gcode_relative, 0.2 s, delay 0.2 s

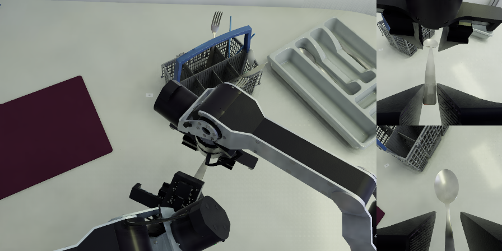R 285 -10 202, 25 -8 -97, -48 -88 -5, 33. L 194 34 227, 64 -27 -72, -42 -91 -3, 15. Camera 13 50 833, 46 -2 -89, -1 -100 2

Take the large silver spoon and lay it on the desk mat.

T1 G91 G1 X0.0 Y-6.0 Z17.4 A0.0 B0.0 C0.0 S42.4
T2 G91 G1 X0.0 Y0.0 Z0.0 A0.0 B0.0 C0.0 S0.0
